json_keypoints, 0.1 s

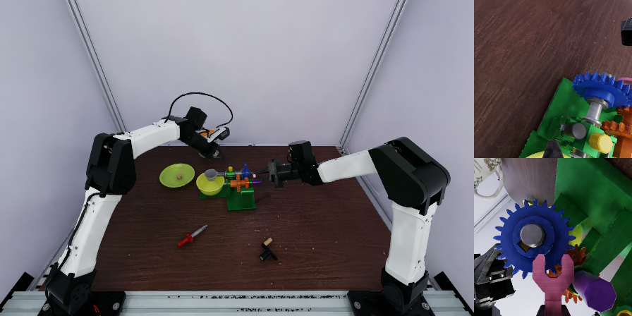R 388 -75 122, 27 87 -41, -74 -8 -67, 11. L 476 58 138, 16 -69 -71, -82 -49 29, 0. Camera -171 6 665, 77 -1 -63, 0 -100 1
{"right": {"points": [355.4, -179.4, 171.1, 399.5, -73.5, 132.8, 376.6, -76.1, 111.8]}, "left": {"points": [457.4, 140.1, 222.9, 468.2, 52.9, 140.5, 484.7, 62.7, 134.8]}}

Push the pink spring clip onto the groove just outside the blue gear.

{"right": {"points": [363.2, -179.5, 171.8, 404.6, -72.3, 136.1, 390.5, -73.4, 121.9]}, "left": {"points": [456.3, 138.3, 222.0, 466.8, 51.1, 139.6, 483.3, 60.8, 133.9]}}
